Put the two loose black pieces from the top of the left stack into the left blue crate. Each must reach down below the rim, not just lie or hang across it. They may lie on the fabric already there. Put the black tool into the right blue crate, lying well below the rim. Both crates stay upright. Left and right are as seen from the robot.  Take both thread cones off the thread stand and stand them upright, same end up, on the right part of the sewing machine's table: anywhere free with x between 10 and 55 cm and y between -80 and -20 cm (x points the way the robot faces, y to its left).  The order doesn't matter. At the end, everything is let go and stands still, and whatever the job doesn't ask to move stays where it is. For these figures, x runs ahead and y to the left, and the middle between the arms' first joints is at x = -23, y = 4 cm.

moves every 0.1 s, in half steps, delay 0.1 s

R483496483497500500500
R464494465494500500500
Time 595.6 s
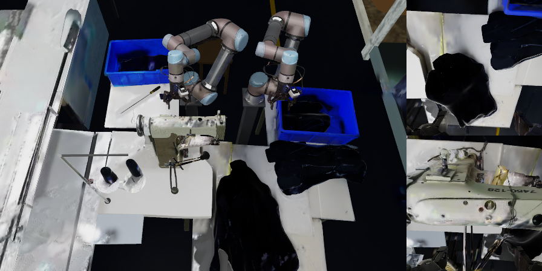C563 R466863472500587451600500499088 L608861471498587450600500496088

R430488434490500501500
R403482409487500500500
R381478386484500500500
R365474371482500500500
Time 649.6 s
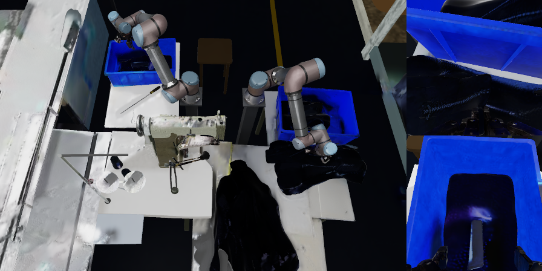C563 R366959682529596501506499400087 L686981466495593537599500512009

hold
hold
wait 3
L500472500498502501492
L500444497496504501492
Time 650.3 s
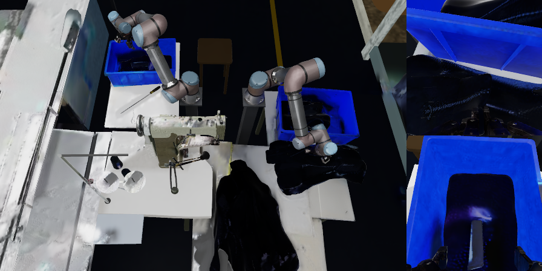C563 R366959682529596501506499400087 L686981465496593536599500512009

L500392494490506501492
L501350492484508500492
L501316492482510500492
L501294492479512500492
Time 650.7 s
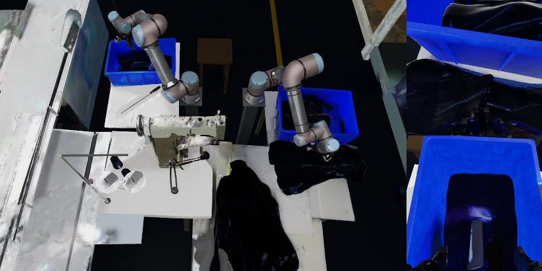C563 R366959682529596501506499400087 L686970465496594533600501510009

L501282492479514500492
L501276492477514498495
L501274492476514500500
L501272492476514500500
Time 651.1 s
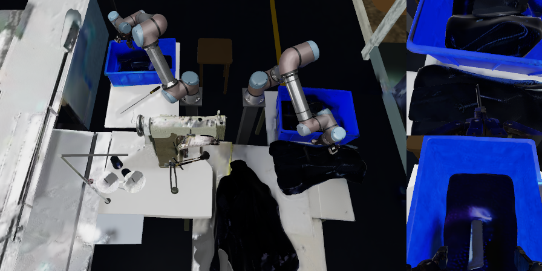C563 R366959682529596501506499400087 L686944463498597525600501504000

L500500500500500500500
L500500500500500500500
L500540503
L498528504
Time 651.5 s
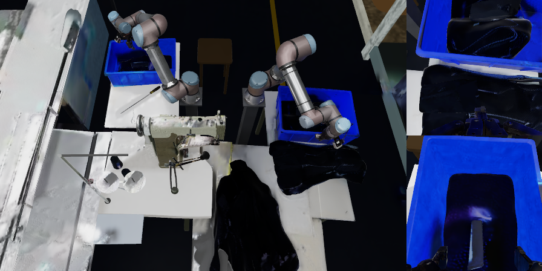C563 R366959682529596501506499400087 L686931462499598520600501502000

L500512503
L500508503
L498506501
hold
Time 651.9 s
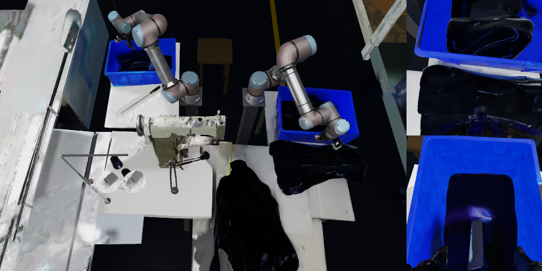C563 R366959682529596501506499400087 L686934462499598521600501502000

hold
hold
hold
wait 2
L493526501496494498514
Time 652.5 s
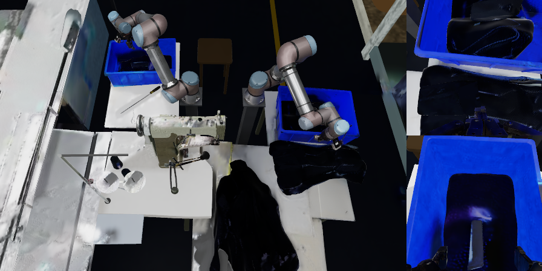C563 R366959682529596501506499400087 L686934462499598521600501502000

L486552499493488498508
L472600501485480497523
L460640500480472496523
L450674501475466495526
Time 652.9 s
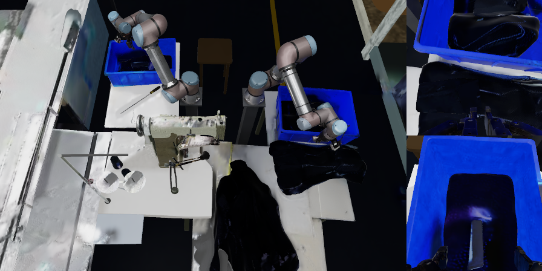C563 R366959682529596501506499400087 L685940462499598518600500506011

L446696502474464494529
L446708502475466495529
L447714503478468495527
L453706504482474497513
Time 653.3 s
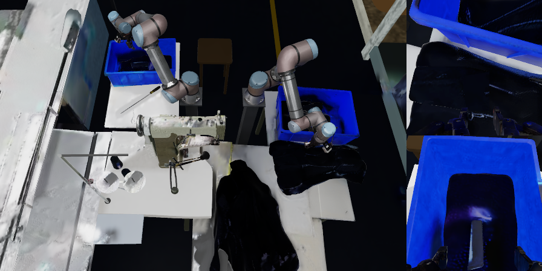C563 R366959682529596501506499400087 L679963462499600507598499521038

L459696504487480498512
L467660505492488499500
L474628504494492500500
L484586503
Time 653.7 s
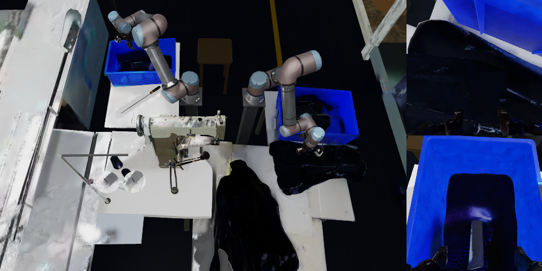C563 R366959682529596501506499400087 L674986462500600501596500529050

L491552502
L496528501
L497514500
L498506501
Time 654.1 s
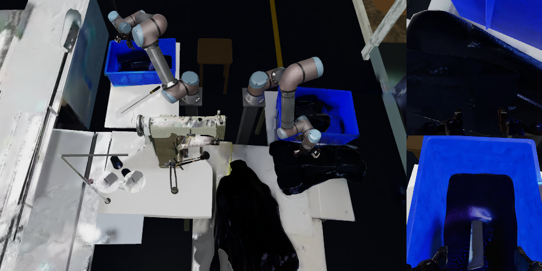C563 R366959682529596501506499400087 L672994462500600500595500531050

hold
hold
hold
hold
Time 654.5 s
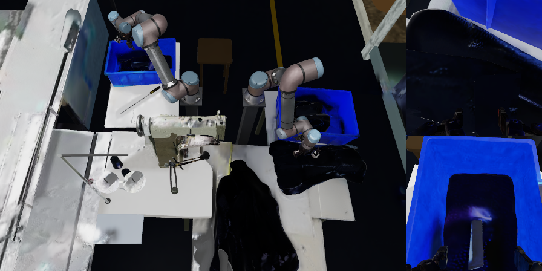C563 R366959682529596501506499400087 L672995462500600500595500531050

L502514499
L503532497
L504546499499500498500
L503556497
L505550496
L503544497
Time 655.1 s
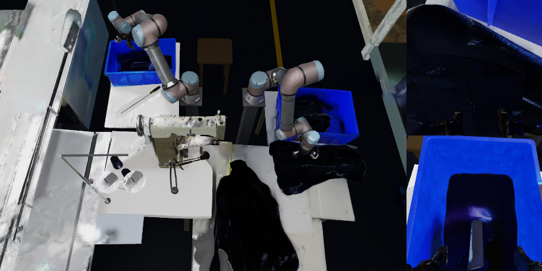C563 R366959682529596501506499400087 L672999463500600500595500531050

L503534497
L503526497
L503516497500502500460
L503510497500502500460
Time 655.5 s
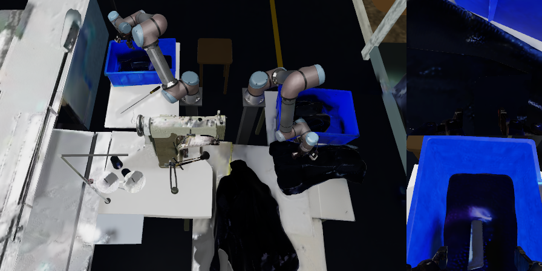C563 R366959682529596501506499400087 L672999463500600500595500531050

L503506497500500500460
L502502499
L502502499499500498465
L502500499499500498480
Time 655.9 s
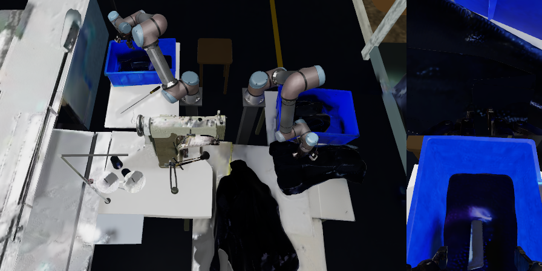C563 R366959682529596501506499400087 L672999462500600500595500531015

L502500499499500498490
L500500500500500500490
L511472498500500500491
L521442497500500500492
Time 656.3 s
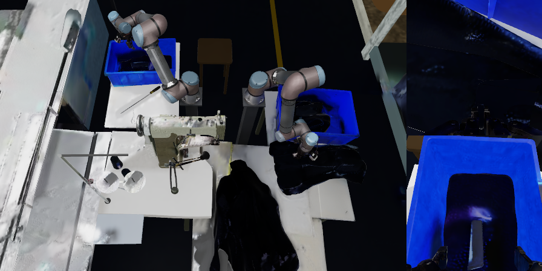C563 R366959682529596501506499400087 L673999462501600499595500531009

L534406494500500500492
L546378489
L552362487
L555354487
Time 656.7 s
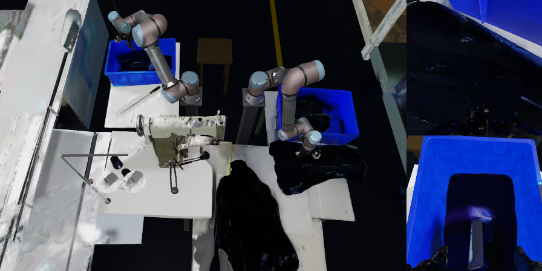C563 R366959682529596501506499400087 L676997462501600500595500531009

L549366489
L545380491
L532414494
L520444496
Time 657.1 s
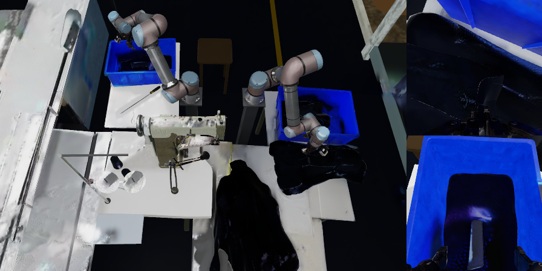C563 R366959682529596501506499400087 L682981461501600500595500531009

L510466497
L506482498
L503488497
L503492497
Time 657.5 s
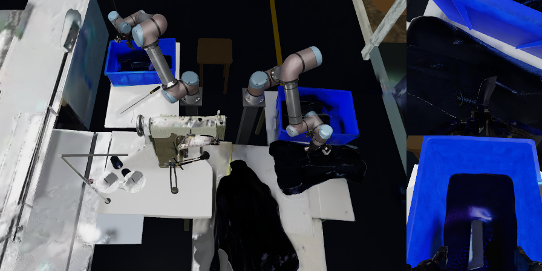C563 R366959682529596501506499400087 L683976460501600500595500531009

L503494497
L502496499
hold
hold
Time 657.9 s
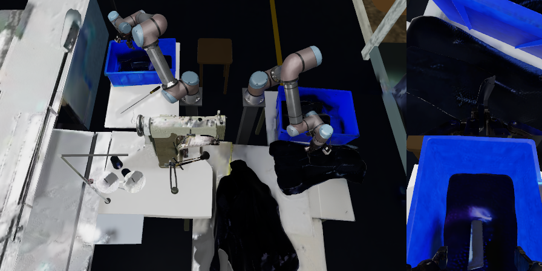C563 R366959682529596501506499400087 L684975460501600499595500531009

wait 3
L500474500500504500492
L500446500500506500492
L500394500500512500492
L499352498500518500492
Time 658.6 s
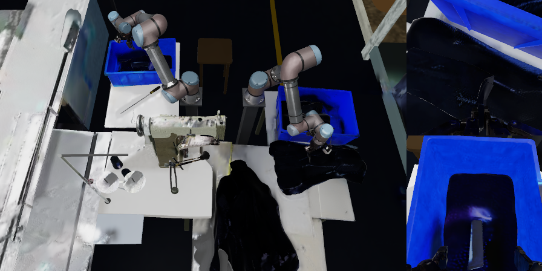C563 R366959682529596501506499400087 L684973460501600499596500529009

L499318498500522500492
L499296498500524500492
L499282498502526499492
L499276498502526499492
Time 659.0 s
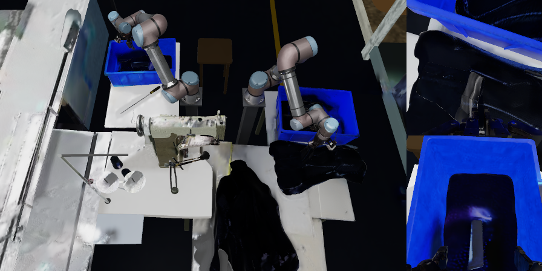C563 R366959682529596501506499400087 L684953460501600499598500522009

L498272501502526499492
L498272501500528500492
L498272501500528500492
L498272501500528500492
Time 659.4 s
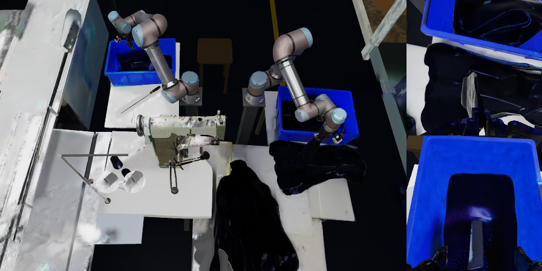C563 R366959682529596501506499400087 L684926459501600499599499511009

L506272510500526500492
L514274519500526500492
L535286547500524500492
L556300571500524500492
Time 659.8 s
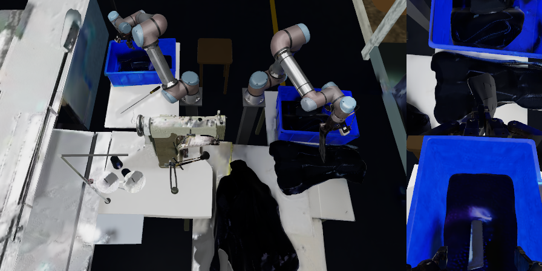C563 R366959682529596501506499400087 L685898460501600499600499499009

L583334603500520500492
L604366627500516500492
L621408647500510500492
L633440660500506500492
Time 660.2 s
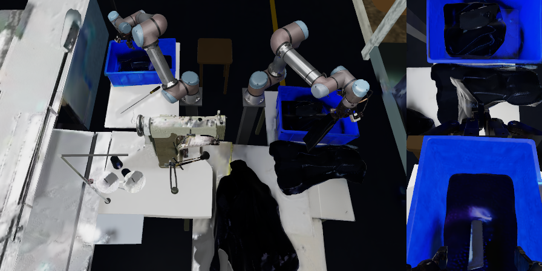C563 R366959682529596501506499400087 L694877471500600499600499490009

L639466668
L642482671
L644494674
L644498674
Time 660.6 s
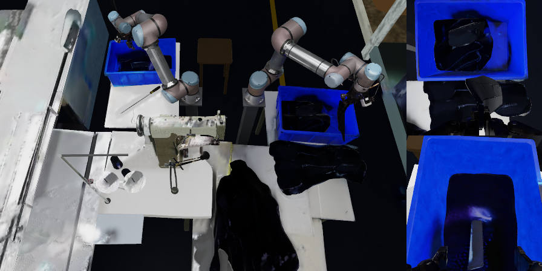C563 R366959682529596501506499400087 L711872490501600499599499489009

L646500675
L646502675
L646510675
L644516674
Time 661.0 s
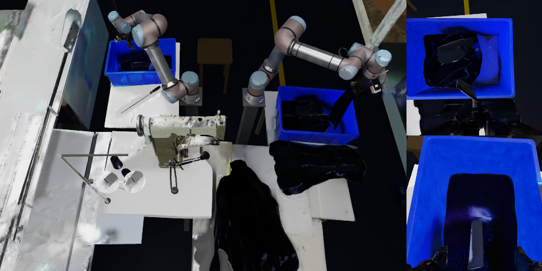C563 R366959682529596501506499400087 L728871511501600499599499489009

L638546666
L631576659
L609620630
L589656606
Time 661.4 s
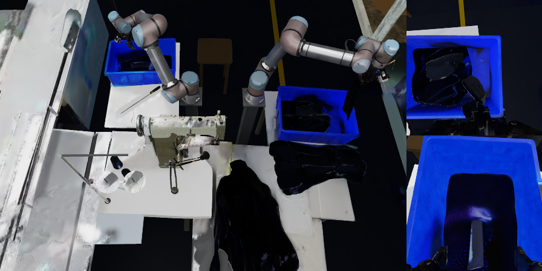C563 R366959682529596501506499400087 L745876531501600499599499489009

L559690571
L536712545
L519722526
L507728515
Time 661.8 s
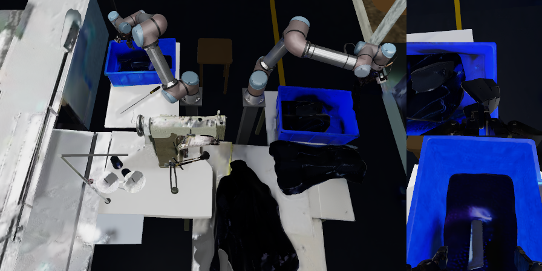C563 R366959682529596501506499400087 L754896541501600499599499489009

L494730508
L484730506
L447714509
L410696512
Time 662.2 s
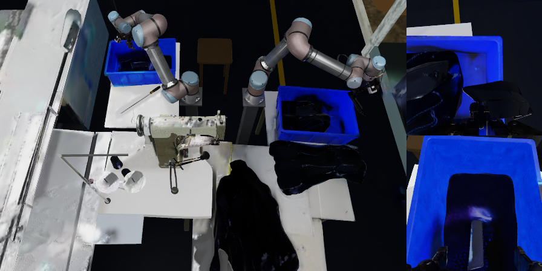C563 R366959682529596501506499400087 L754923542501600499599499489009

L363658515
L328626518
L307596521
L295584523
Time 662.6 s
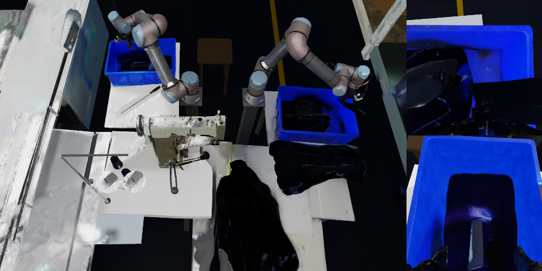C563 R366959682529596501506499400087 L740943544500600499599499489009

L301576523
L310572524
L321570522
L327570520
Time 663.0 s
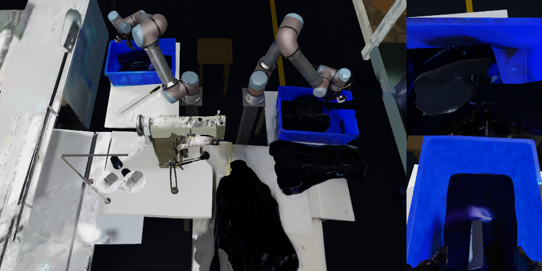C563 R366959682529596501506499400087 L716953546500600499599499489009

L333572520
L333574520
L338574521
L341572521
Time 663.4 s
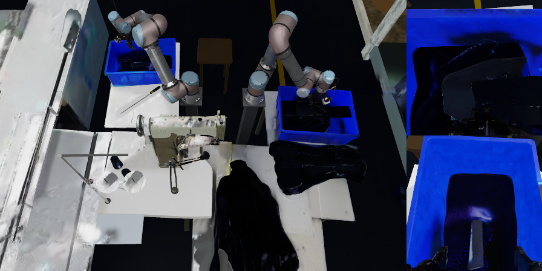C563 R366959682529596501506499400087 L696961549501600499599499489009

L365562518
L388550514
L424534510500500500527
L453522506500500500527
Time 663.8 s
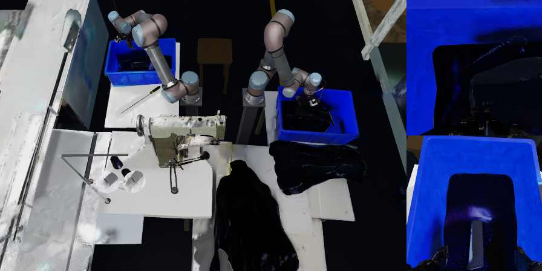C563 R366959682529596501506499400087 L679969550501600499599499489009

L474512504500500500527
L487506503501500502527
L493504501501500502515
L496502501
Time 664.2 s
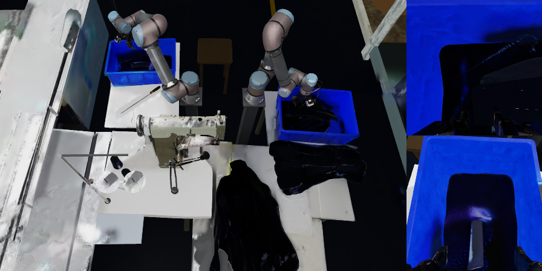C563 R366959682529596501506499400087 L675971551501600499599499489036

L496502501
hold
hold
hold
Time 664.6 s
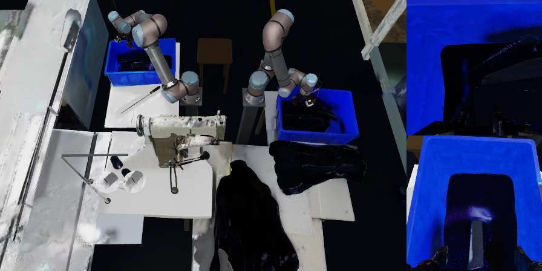C563 R366959682529596501506499400087 L675971551500600499599500489036

hold
hold
hold
hold
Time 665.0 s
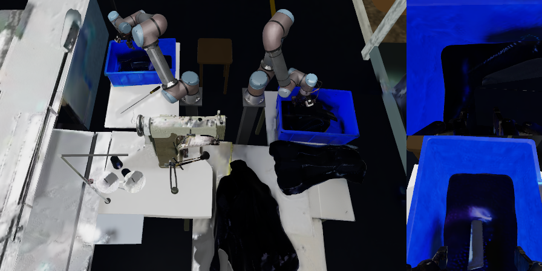C563 R366959682529596501506499400087 L675971551500600499599500489036

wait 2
L503476500499500498509
L503454500499500498509
L503412500500500500526
L502380499500500500526
L500354500500500500535
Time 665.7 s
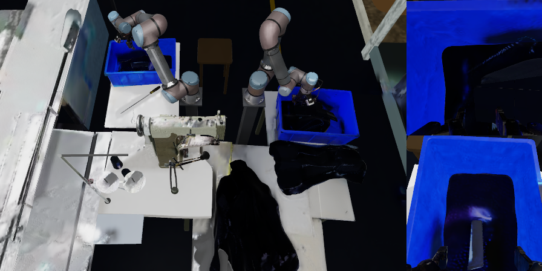C563 R366959682529596501506499400087 L675966551500600499599500489045

L498338501500500500534
L498350501500500500529
L498364501500500500526
L498404501500500500512
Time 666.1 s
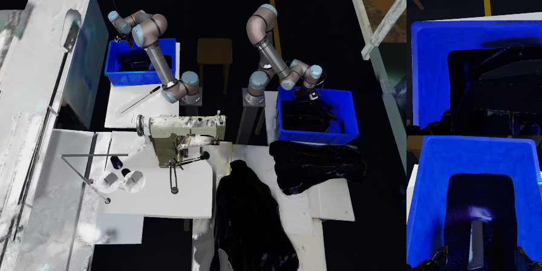C563 R366959682529596501506499400087 L675948551500600499599500488078

L498438501500500500509
L498466501
L498482501
L500492500
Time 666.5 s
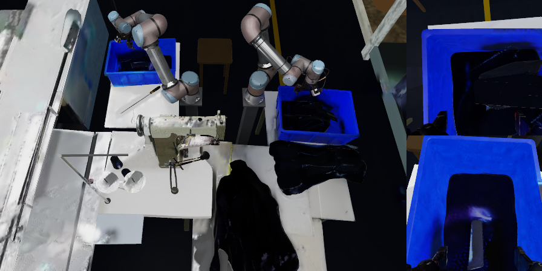C563 R366959682529596501506499400087 L675939551500600499599500488088

hold
hold
hold
hold
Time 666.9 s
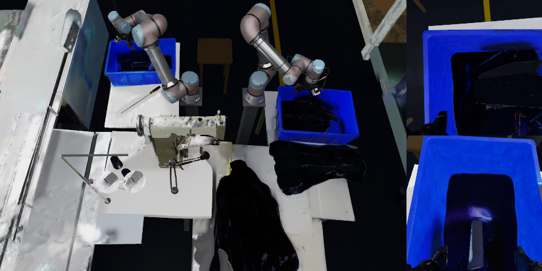C563 R366959682529596501506499400087 L675938551500600499599500488088

hold
hold
hold
hold
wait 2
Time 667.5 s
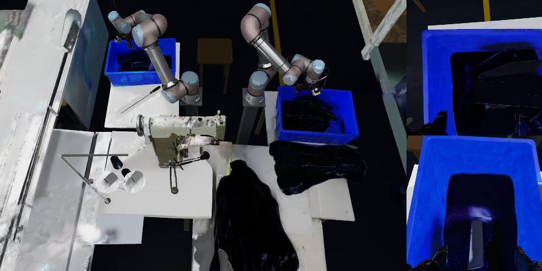C563 R366959682529596501506499400087 L675938551500600499599500488088

hold
hold
hold
hold
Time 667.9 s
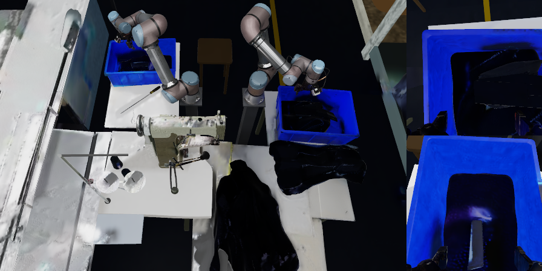C563 R366959682529596501506499400087 L675939551500600499599500488088

hold
hold
hold
hold
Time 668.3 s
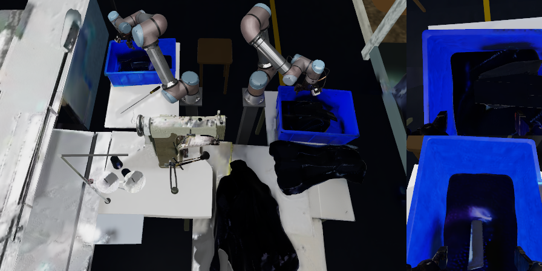C563 R366959682529596501506499400087 L675939551500600499599500488088

done
